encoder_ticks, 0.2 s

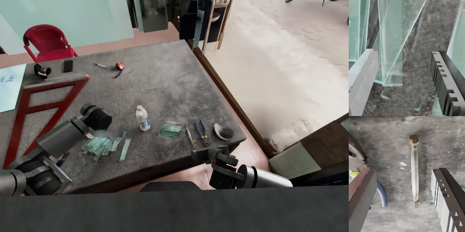R joints 108 -95 21 84 -7 -81 60, 358 -165 115, 44 8 -90, -17 99 0, 30. L joints -112 -94 130 -66 -11 83 -35, 454 308 70, 3 -2 -100, -4 -100 2, 31. Torso joints 17. Base. Camera 84 -4 849, 55 -3 -83, -3 -100 2
3282,969,2292,3002,1964,1121,2736,30,774,984,3529,1301,1921,2989,1646,31,17,0,0,2048

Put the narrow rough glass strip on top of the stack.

3282,969,2292,3002,1964,1121,2736,30,729,977,3510,1398,1901,2933,1668,30,17,0,0,2048
